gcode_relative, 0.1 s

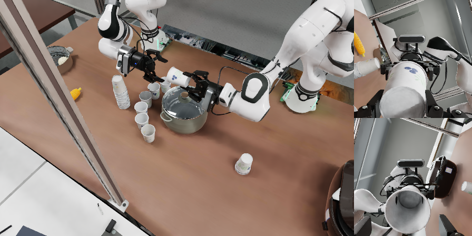R 497 -50 378, -1 100 0, 35 1 -94, 89. L 494 45 375, 1 -100 1, -34 0 94, 56. Camera 1142 422 1090, -51 -33 -80, -53 85 -1

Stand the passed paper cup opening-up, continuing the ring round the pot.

T1 G91 G1 X0.0 Y0.0 Z0.0 A0.0 B0.0 C0.0 S89.2
T2 G91 G1 X0.0 Y0.0 Z0.0 A0.0 B0.0 C0.0 S15.7
